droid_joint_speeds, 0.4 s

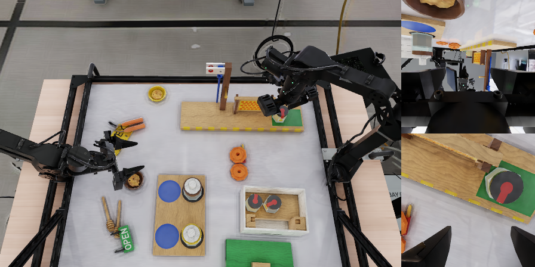R joints -41 88 73 -75 0 28, 170 -260 147, 0 0 -100, 36 -93 0, 52. L joints -11 41 0 20 -29 -14, 30 199 103, 31 -90 -31, 94 34 -6, 80. Camera -314 8 1000, 43 -1 -90, 0 -100 1

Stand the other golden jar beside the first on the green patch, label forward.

[0.74, 0.14, 0.11, 0.02, 0.00, 0.30, 0.34, 0.00, 0.00, 0.00, 0.00, 0.00, 0.00, 0.00]
